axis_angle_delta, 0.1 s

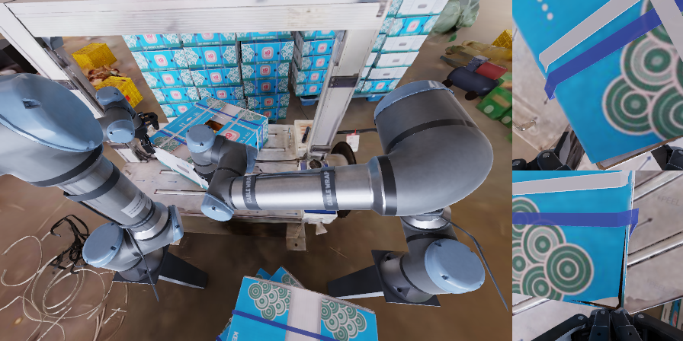R 276 240 137, 16 18 -97, -40 -89 -23, 0. L 479 586 131, 17 10 -98, -82 -54 -20, 88. Camera -115 3 757, 59 7 -80, 7 -100 -4

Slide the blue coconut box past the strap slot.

right position: 0.2 -0.3 -0.2; rotation: 0.24 -0.75 -0.62 0.1; gripper: 0.0
left position: 0.3 0.0 0.0; rotation: -0.05 1.00 0.00 0.2
